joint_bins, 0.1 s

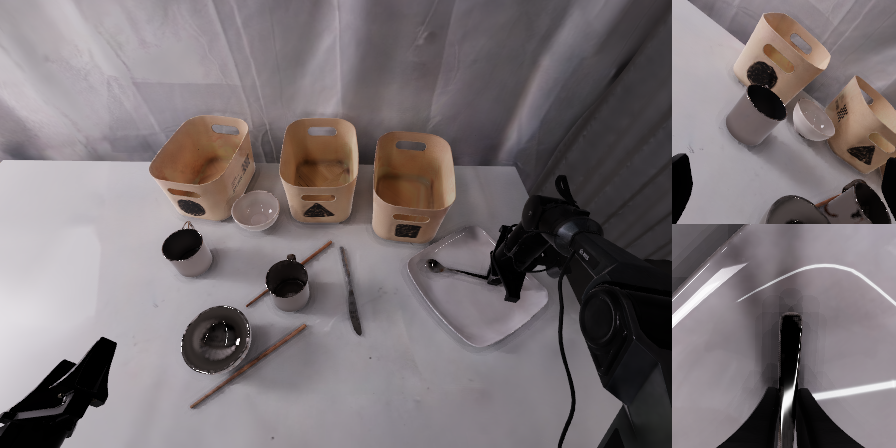R joints -19 125 -89 2 58 90, 413 -382 27, 2 0 -100, -98 21 -2, 9. L joints 2 5 -1 -20 14 -19, 189 292 193, 98 0 -21, 13 -80 59, 100. Camera 86 -47 638, 61 1 -80, 2 -100 0

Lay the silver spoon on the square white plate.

128 128 128 128 128 128 66 128 128 128 128 128 128 255
